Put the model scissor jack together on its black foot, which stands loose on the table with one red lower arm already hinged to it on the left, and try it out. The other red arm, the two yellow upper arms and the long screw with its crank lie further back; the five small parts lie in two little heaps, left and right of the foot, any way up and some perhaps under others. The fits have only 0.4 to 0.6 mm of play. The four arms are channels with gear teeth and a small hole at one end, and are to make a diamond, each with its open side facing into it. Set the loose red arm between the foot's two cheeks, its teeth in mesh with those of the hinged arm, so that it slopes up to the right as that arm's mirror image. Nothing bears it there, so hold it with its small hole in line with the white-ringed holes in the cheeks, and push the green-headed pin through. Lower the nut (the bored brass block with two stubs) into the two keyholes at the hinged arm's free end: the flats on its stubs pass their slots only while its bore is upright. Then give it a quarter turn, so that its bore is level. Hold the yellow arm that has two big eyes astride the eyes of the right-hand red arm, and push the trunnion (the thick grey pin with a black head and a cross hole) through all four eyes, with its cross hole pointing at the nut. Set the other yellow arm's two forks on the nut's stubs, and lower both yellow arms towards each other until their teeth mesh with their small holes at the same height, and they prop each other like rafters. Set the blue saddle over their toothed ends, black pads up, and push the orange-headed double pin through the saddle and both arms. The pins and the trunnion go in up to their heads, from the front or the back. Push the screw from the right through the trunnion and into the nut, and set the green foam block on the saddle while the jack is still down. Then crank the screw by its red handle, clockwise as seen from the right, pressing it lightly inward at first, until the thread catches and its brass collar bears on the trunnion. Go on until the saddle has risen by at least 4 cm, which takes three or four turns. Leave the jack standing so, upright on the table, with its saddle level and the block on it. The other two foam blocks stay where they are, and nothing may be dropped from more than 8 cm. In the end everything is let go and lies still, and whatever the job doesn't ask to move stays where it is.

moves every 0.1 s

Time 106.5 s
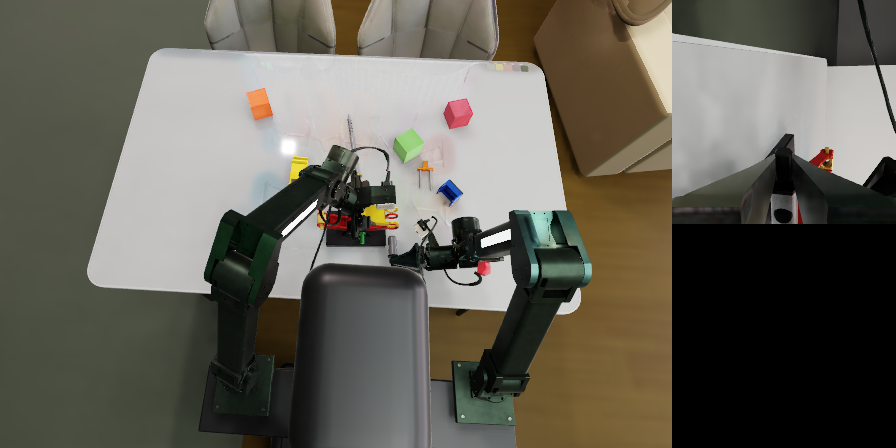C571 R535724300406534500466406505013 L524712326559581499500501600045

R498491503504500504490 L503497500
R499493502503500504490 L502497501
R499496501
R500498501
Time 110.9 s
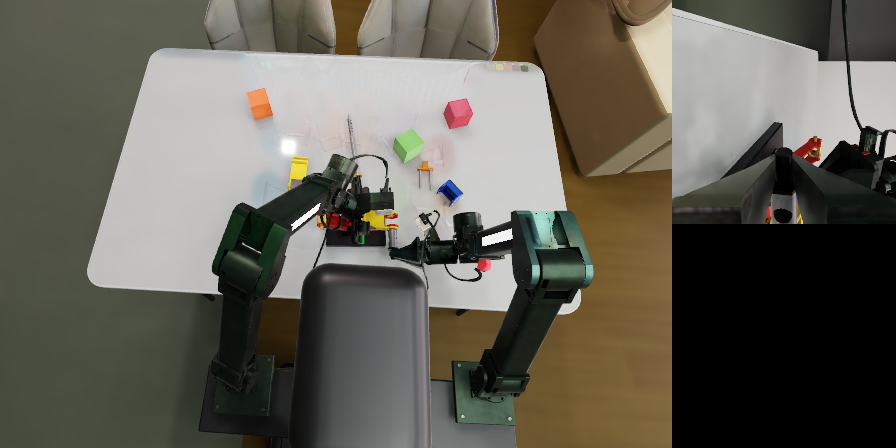C571 R535721304405530502470405502013 L525721326560580499501501600045

R501500503
R502501504
R502503504
R502504504
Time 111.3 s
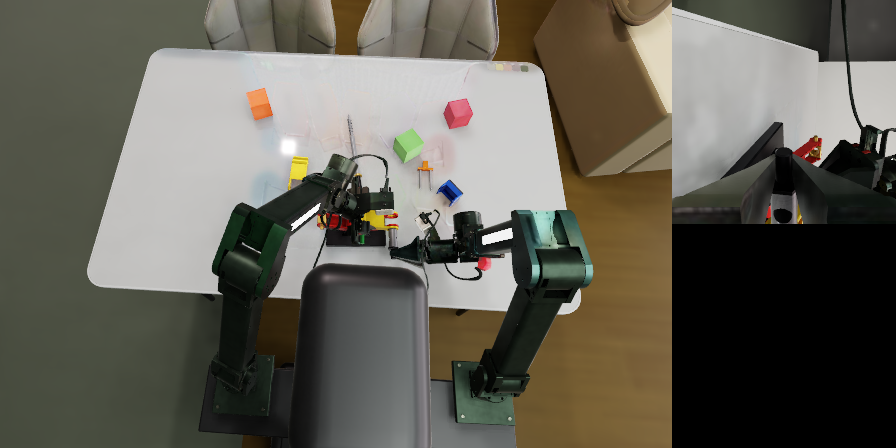C571 R535721305405530502470405503013 L525721326560580499501501600045

R501504504
R500505504
R499503504
R498502504
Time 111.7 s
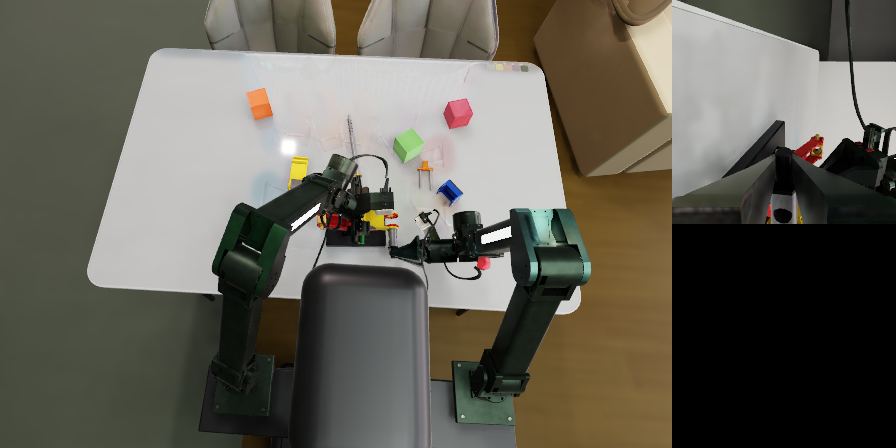C571 R535722305405530502470405502013 L525721326560580499500501600045

R499500504
R499499503
R500499503
R501498505
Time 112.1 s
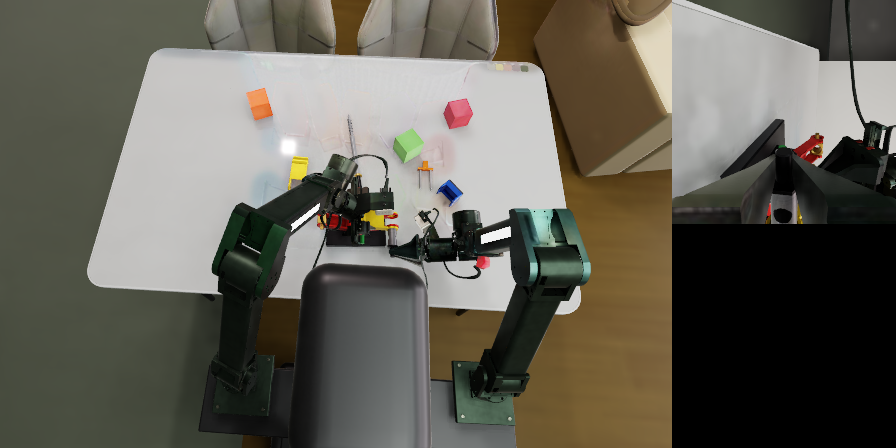C571 R535722306405530502470405503013 L525721326560580499500501600045

R502499506
R502500506
R501501506
R500501507
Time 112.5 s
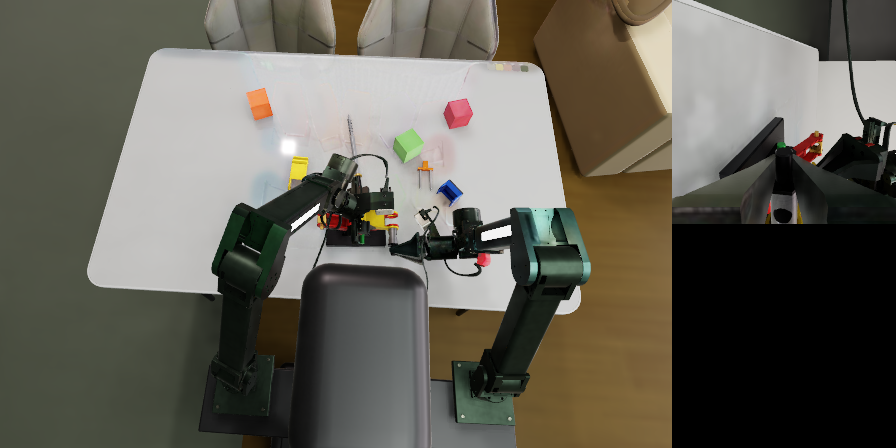C571 R535722307405530502470405503013 L525720327561580499501500600045

R500501506
R500502506
R500502506
R500502506
R500502506
R500502506
R500502506502500498490
R500502505502500498490
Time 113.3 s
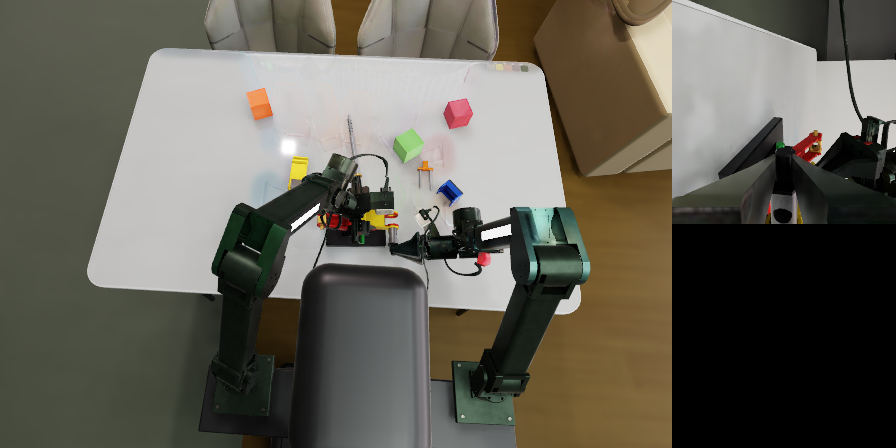C571 R535721307404529502471404505013 L525720327561579500500500600045

R500502505502500498490
R501502506503500498490
R501502506503500498490
R500503505503500498490
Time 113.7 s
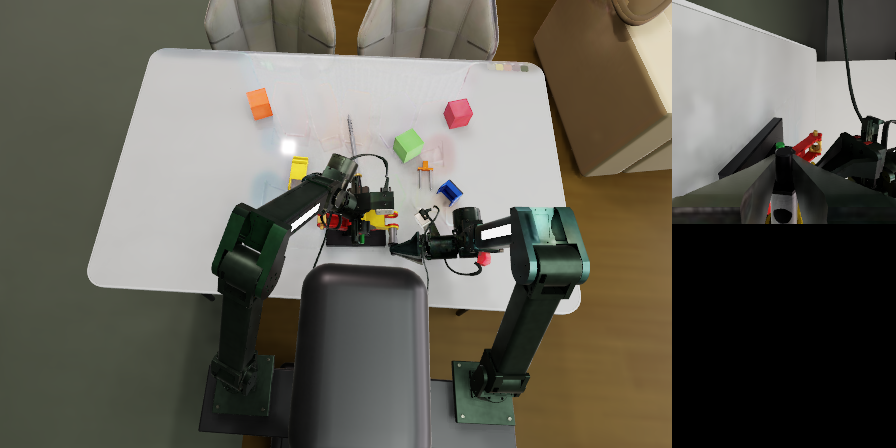C571 R535721307404529501471404505013 L525720327561579500500500600045

R500503505503500498490
R501502503503500497490 L500500500
R501502501503500497490 L500499501500499500490
R501502498503499497490
R501502496503499498490
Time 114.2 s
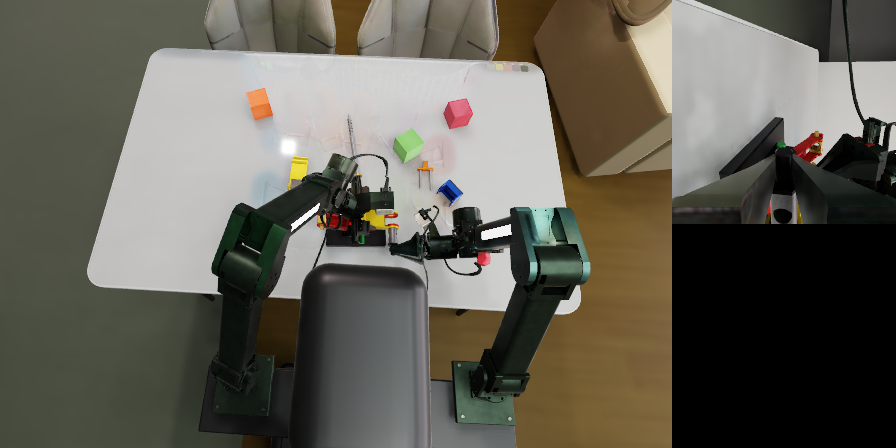C571 R535722307405531502469405502013 L525720327561580499501500600045

R501501498
R501500499
R500498500
R499497499
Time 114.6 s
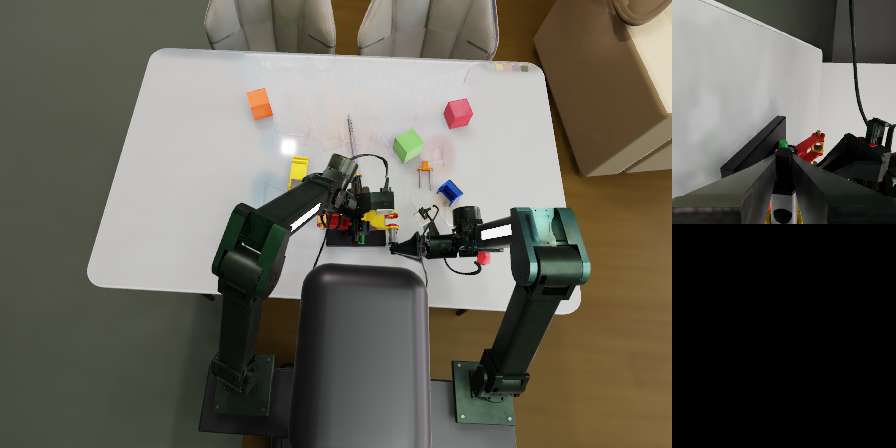C571 R535722307405532502468405501013 L525720326561580499500501600045

R499496499
R500496499
R501497499
R502498499
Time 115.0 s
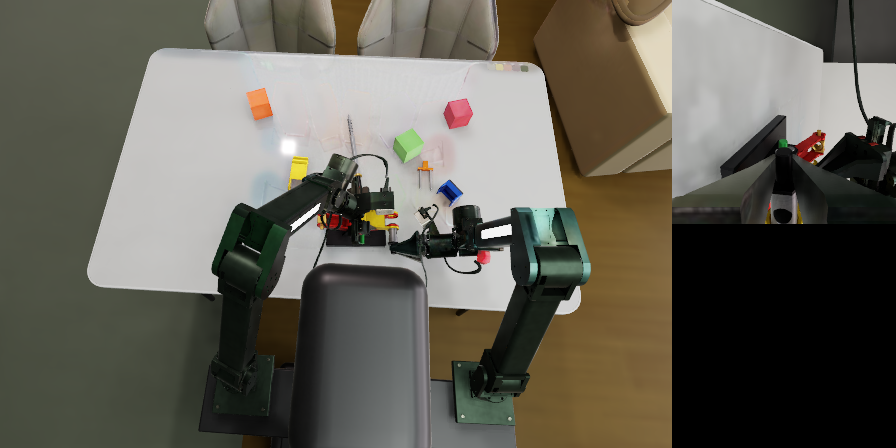C571 R535722308405532502468405501013 L525720326561579499500501600045

R502499500
R502501500
R501502500
R500503499
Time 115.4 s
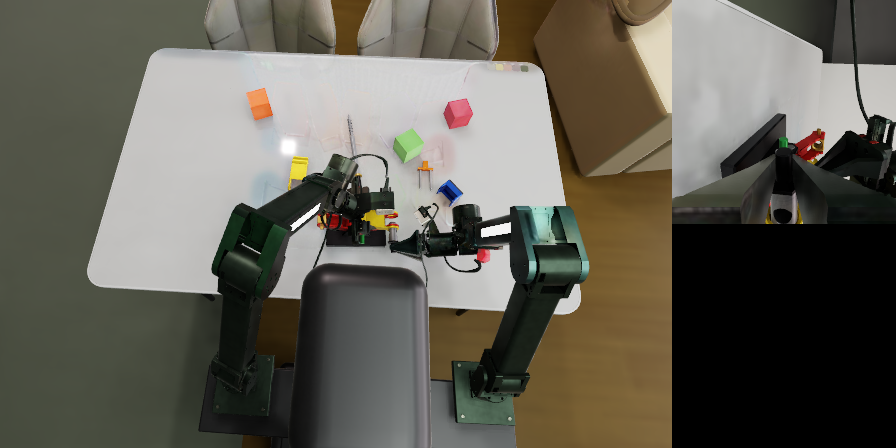C571 R535722309405531502469405500013 L525720326560580500500501600045

R499502499
R499501498
R499499498497500500490
R499498498497500500490
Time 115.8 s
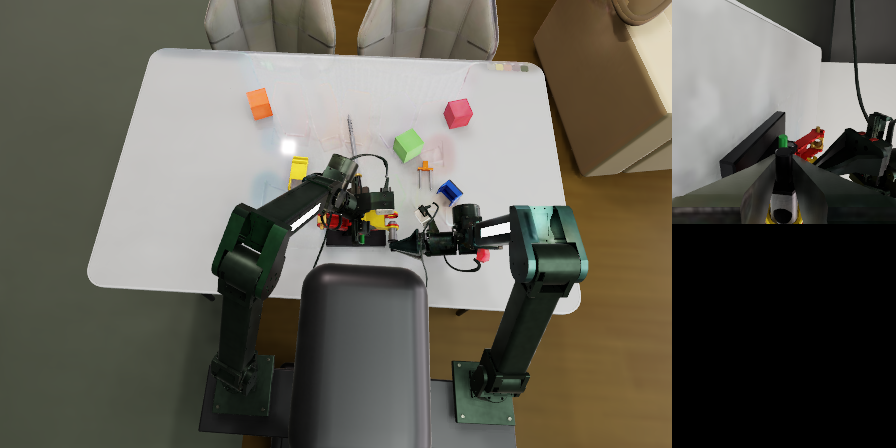C571 R535722309405531502469405500013 L525720326560580500500501600045

R500498499
R501499501
hold
R500499498
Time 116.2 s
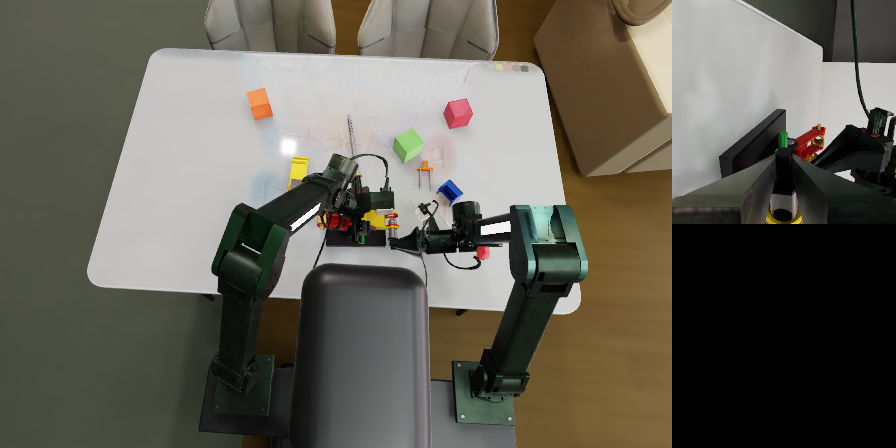C571 R535722311405532502468405500013 L525720326561580500500501600045

R500499497
R500499497
R500499497
R500499497
R500499497
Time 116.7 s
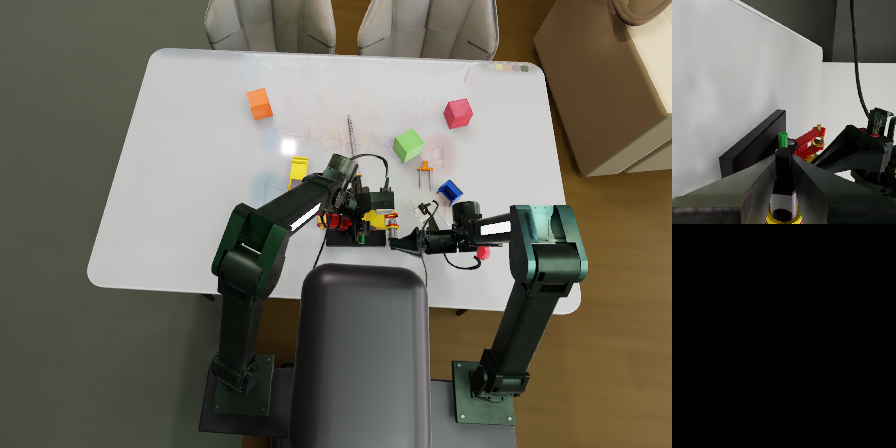C571 R535722310405532502468405501013 L525720326560580500500501600045

R500499498
R500499498
hold
hold
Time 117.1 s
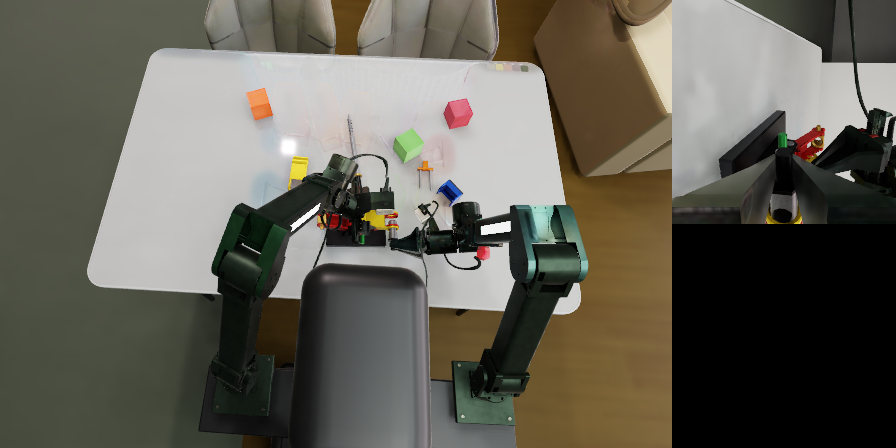C571 R535722310405531501469405502013 L525720326561580500500501600045

hold
R500499499500500500507
R500497500
R501499502
R503500505
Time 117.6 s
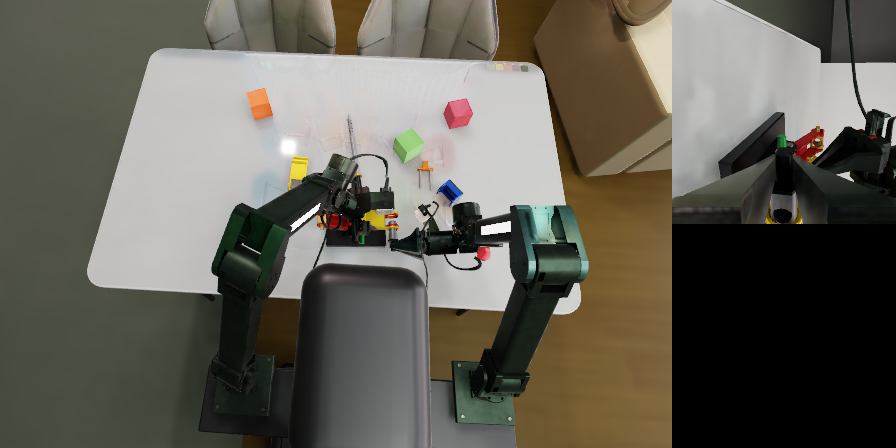C571 R536722310405531501469405503013 L525720326561580500500501600045

R501502507
R500503508
R498503508
R497502508
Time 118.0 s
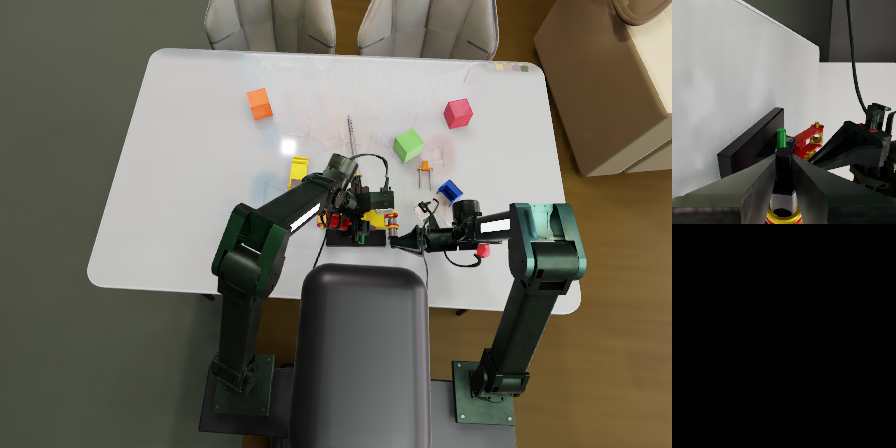C571 R536722312405530501470405502013 L525720327560580500500500600045

R498500508
R499498508
R501499508
R502499507
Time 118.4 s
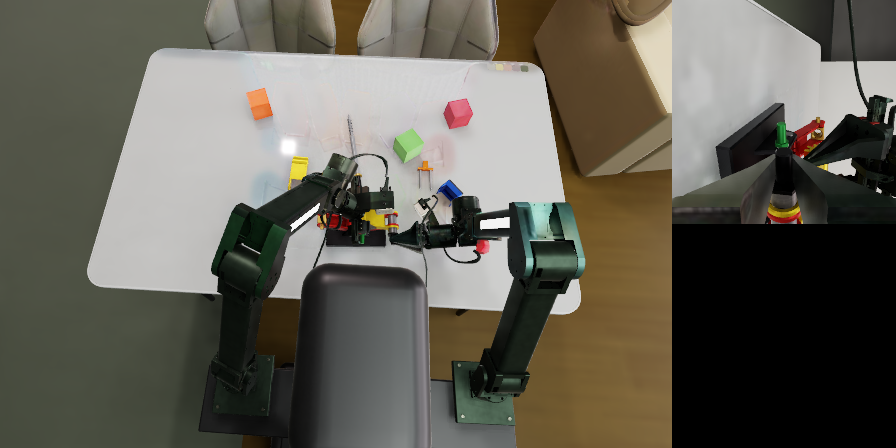C571 R536722314405531501469405503013 L525720327561579500500500600045

R502501508
R501503508
R499503509
R498503511
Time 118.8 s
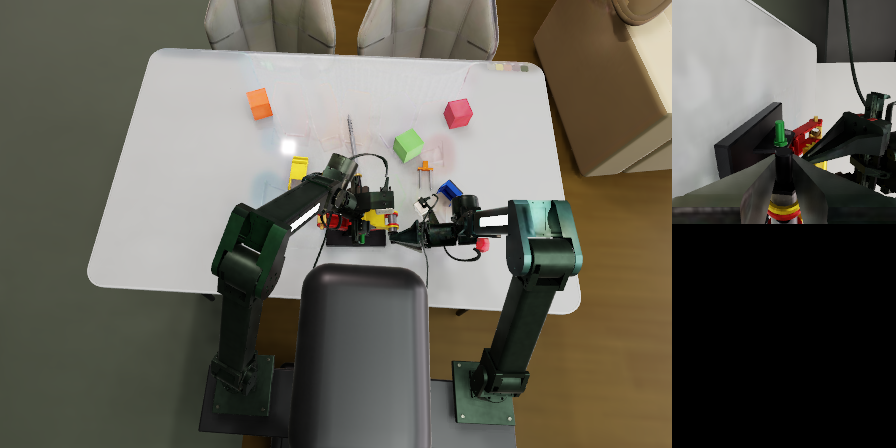C571 R535721314404529500471404504013 L525720327561580500500500600045

R498502512502500497500
R498500515503500497500
R500500514504500497500
R502499514506500497500
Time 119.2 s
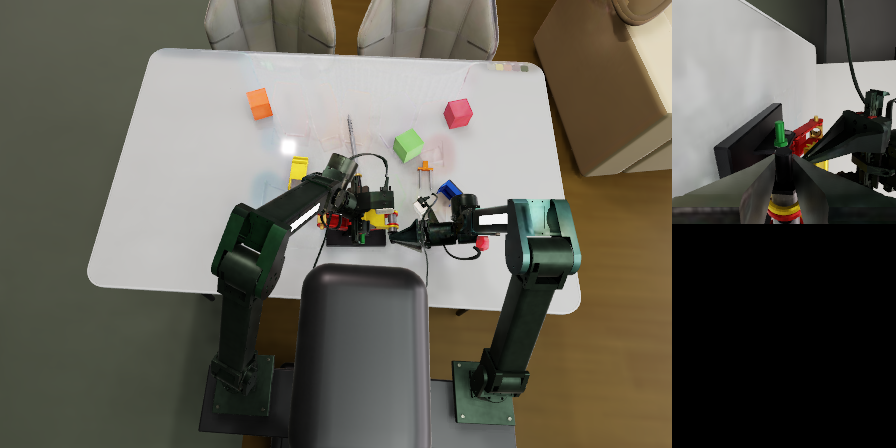C571 R535721315404529499471405507014 L525720327561579500500500600045

R503501513506500497500
R503502513506500498500
R501502513506501498500
R500501513506501498500
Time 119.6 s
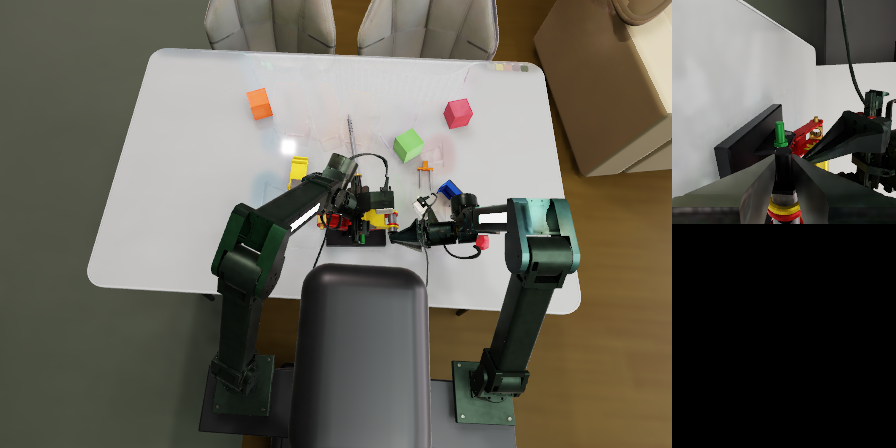C571 R535722315404529498471404507014 L525720327561580500500500600045

R500501514507501497500
R500501513507501497500
R500501513507501497500
R500501513507501497500
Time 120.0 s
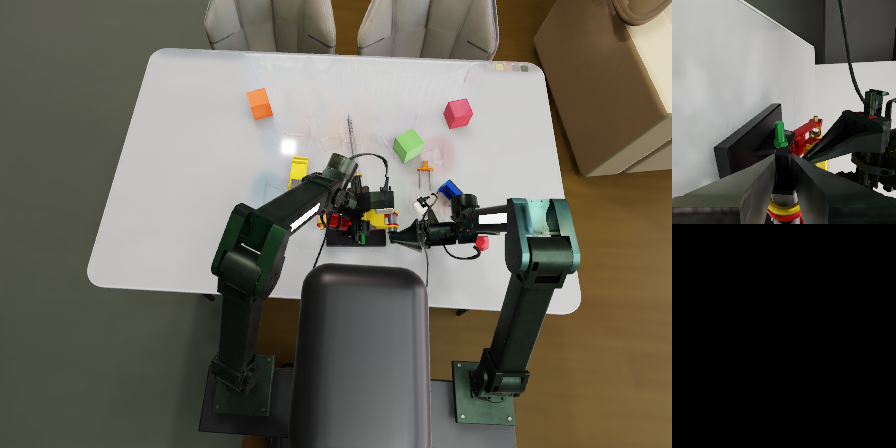C571 R535722315404528499472404507014 L525720327561580500500500600045

R501501513507500497500
R501501513506500496500
R500501513506500496500
R500501513506501497500
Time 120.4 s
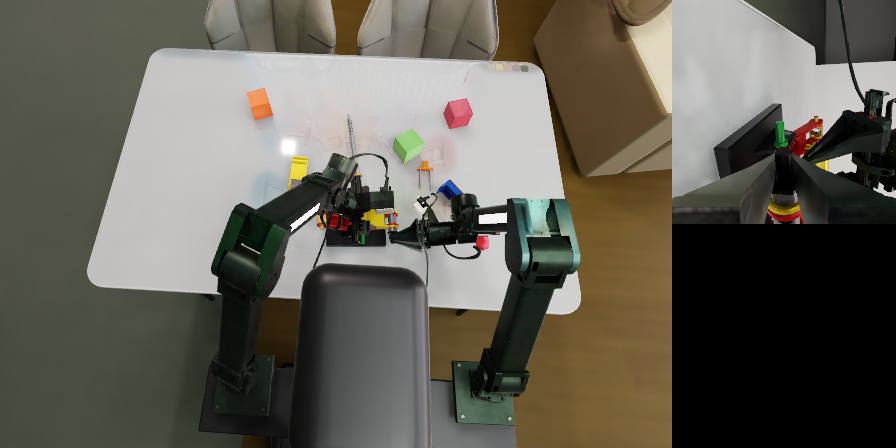C571 R535722315404528499471404507014 L525720327561580500500500600045

R500501513507501497500
R501501513507501497500
R501501513507500497500
R501501513507500497500
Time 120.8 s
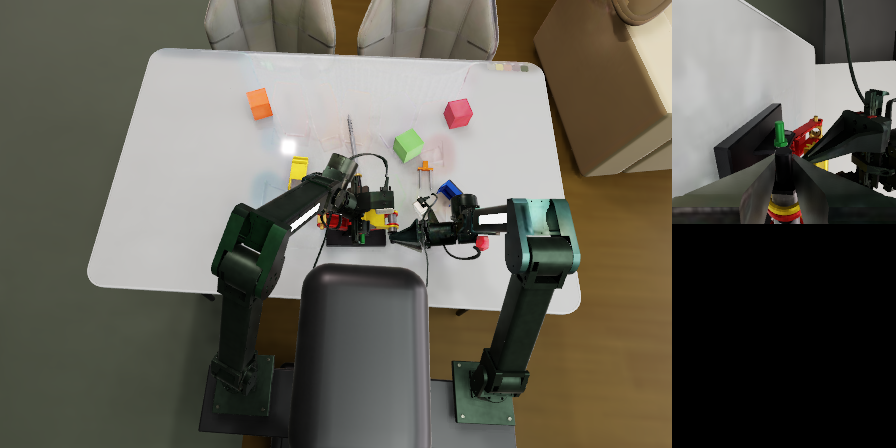C571 R535722315404528499472404507014 L525720327561580500500500600045

R500501513506500497500
R500501510505500498516
R500501507503500498516
R500501500500500499510
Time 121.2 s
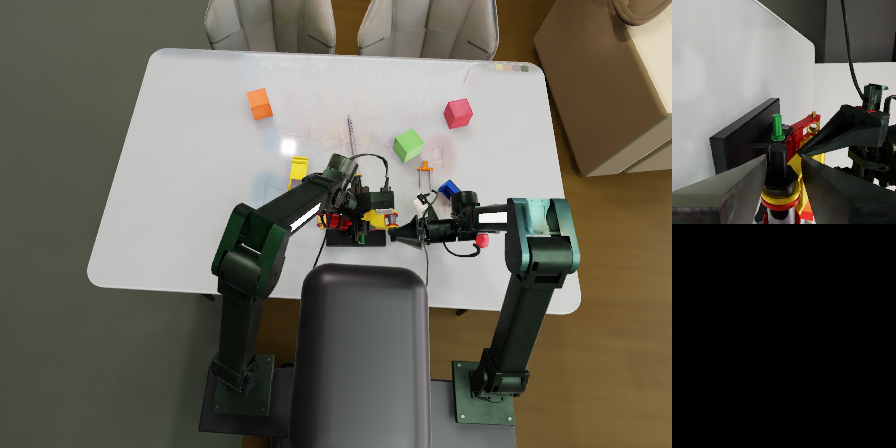C571 R535721317404528500472404504028 L525720327560580500500500600045

R500502494497500499500
R500502494497500499500
R501503497
R501503499
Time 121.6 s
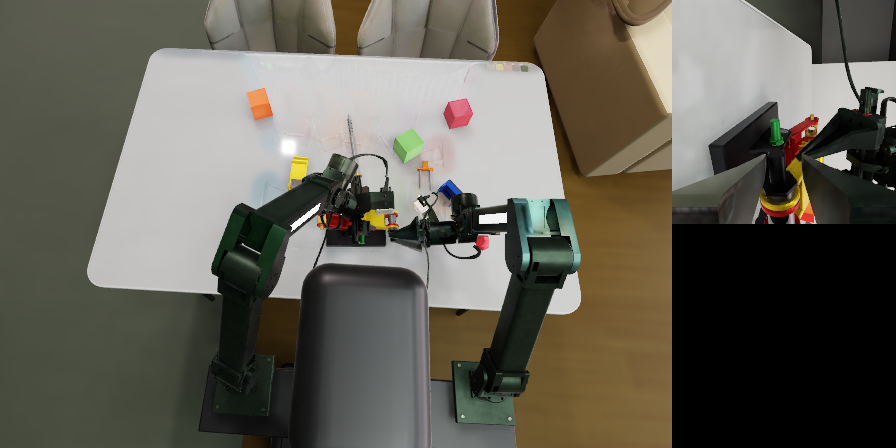C571 R535721315404527499473404506028 L525720327560580500500500600045

R501503499
R500503499
R500503500
R500503500
R500503500
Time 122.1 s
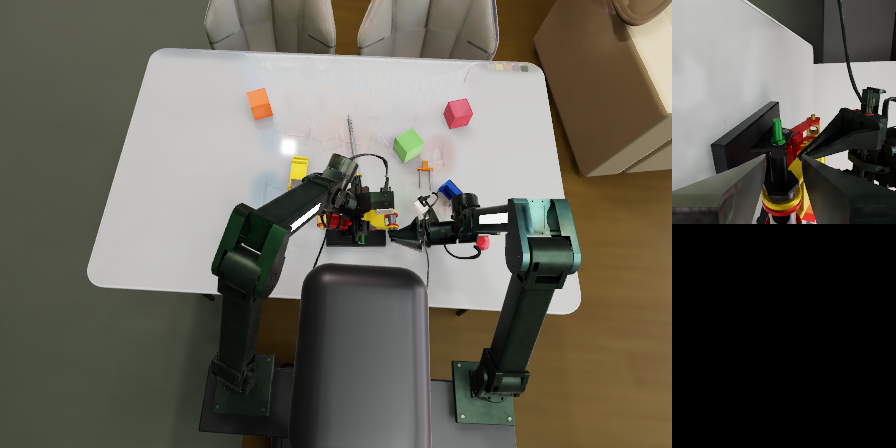C571 R535721315404528499472404506028 L525720327560580500500500600045

R500502500
hold
hold
hold
R500501497503500499500
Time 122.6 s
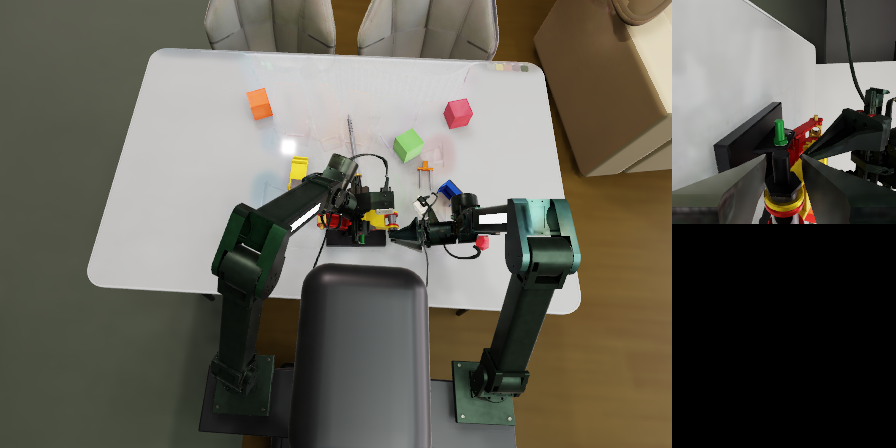C571 R535721315404529499471404506028 L525720327560580500500500600045

R501502495506500497500
R501503496505500497500
R500502499503500499500
hold
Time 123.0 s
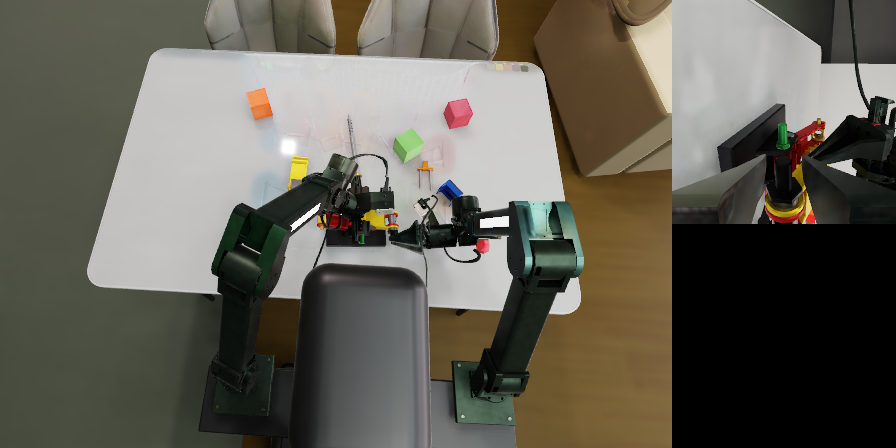C571 R536722314405531500469405502028 L525720327560580500500500600045

hold
hold
R500500499500500500494
R500500500500500500494
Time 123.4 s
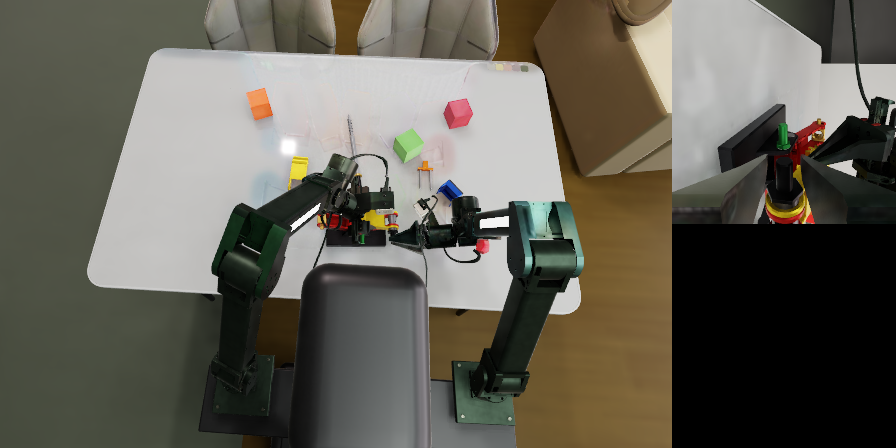C571 R536722313405531500469405502025 L525720327560580500500500600045

R500500500500500500487
R500500500500500500487
R500500500500500500489
R500500500500500500492
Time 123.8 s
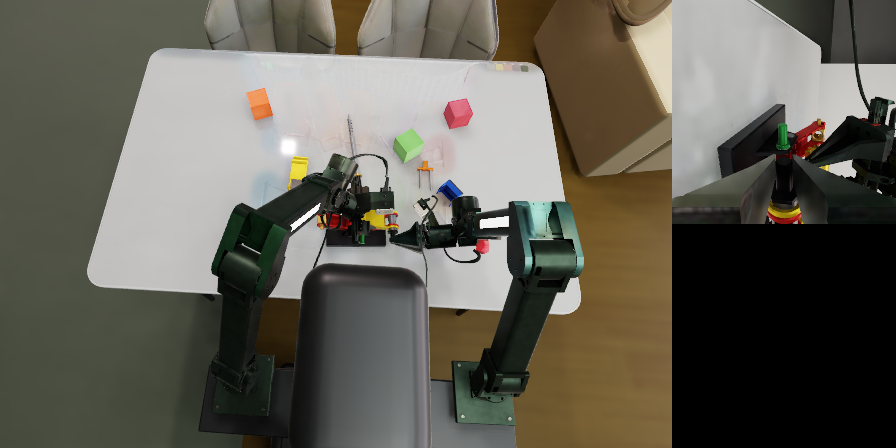C571 R536722313405531500469405502013 L525720327560580500500500600045

R500500500500500500495
R500500500500500500495
R500500500500500500504
hold
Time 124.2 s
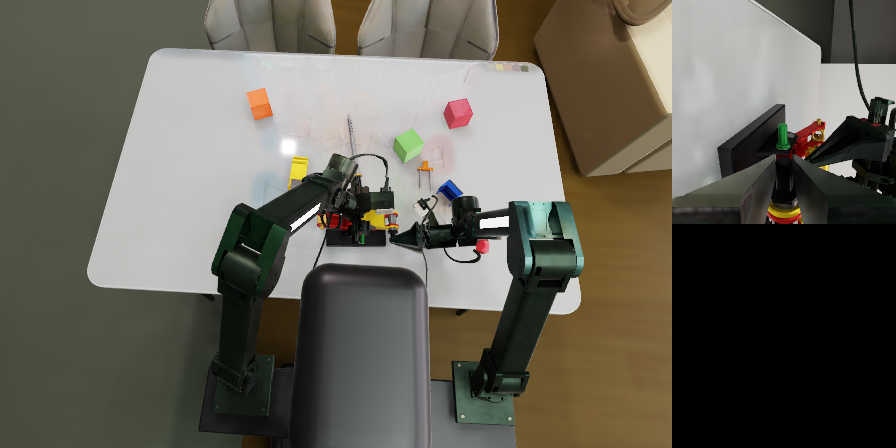C571 R536722313405531500469405502013 L525720327560580500500500600045

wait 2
R500498502
R500497503
R502498504
R503500505
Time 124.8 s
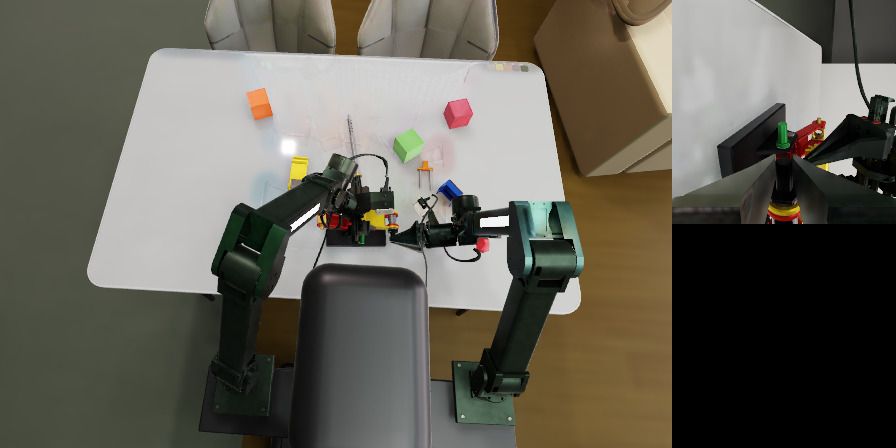C571 R536722314405532500469405502013 L525720326561580500500501600045

R502502506
R501504506
R499503506
R497502506
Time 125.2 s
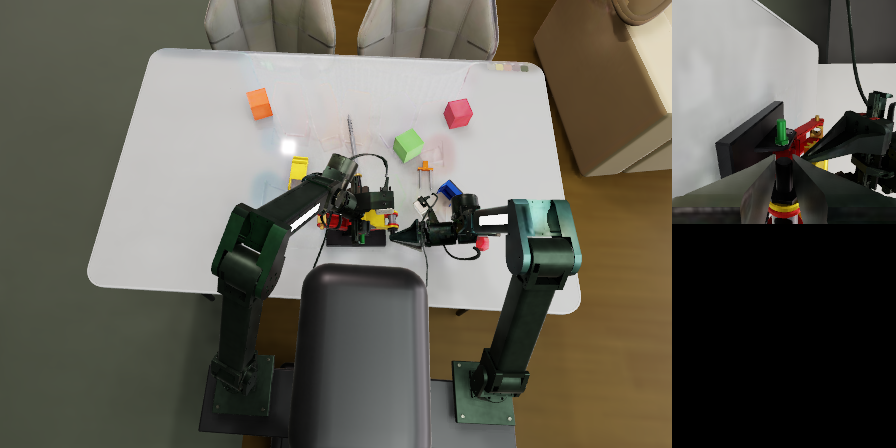C571 R536722315404530500470405503013 L525720327561580500500500600045

R498500507
R499498509
R501499510
R503499511
